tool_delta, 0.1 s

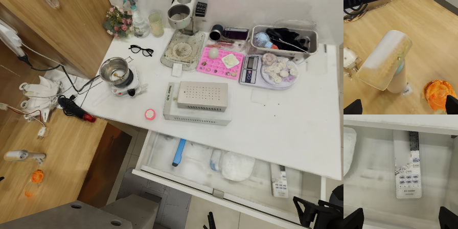R 349 571 -110, -3 90 43, 98 11 -15, 71. L -708 496 -17, 64 61 47, 57 2 -82, 77. Camera 613, -12 94 32, 99 13 0

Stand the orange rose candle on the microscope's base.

R500500500500500500501 L483514498499498501499
